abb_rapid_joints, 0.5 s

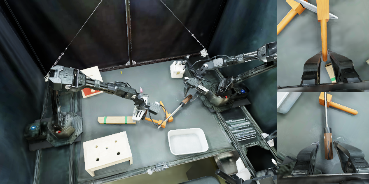R joints -39 -32 71 46 49 -98, 10 -271 62, -31 47 -83, 86 51 -4, 38. L joints -3 18 14 -11 41 37, -45 16 36, -15 -26 -95, -84 54 -2, 14. Camera -510 150 905, 60 -13 -79, -22 -97 -1
T_ROB_R: MoveAbsJ [-38.7,-31.7,70.6,45.6,48.7,-98.2], vmax, fine, tool0;
T_ROB_R: g_MoveTo 38.2;
T_ROB_L: MoveAbsJ [-2.7,17.8,14.1,-10.9,41.4,36.7], vmax, fine, tool0;
T_ROB_L: g_MoveTo 13.7;

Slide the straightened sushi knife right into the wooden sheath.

T_ROB_R: MoveAbsJ [-40.6,-31.0,71.2,48.0,48.2,-103.9], vmax, fine, tool0;
T_ROB_R: g_MoveTo 46.4;
T_ROB_L: MoveAbsJ [-2.8,17.9,13.6,-10.1,42.0,36.0], vmax, fine, tool0;
T_ROB_L: g_MoveTo 0.0;
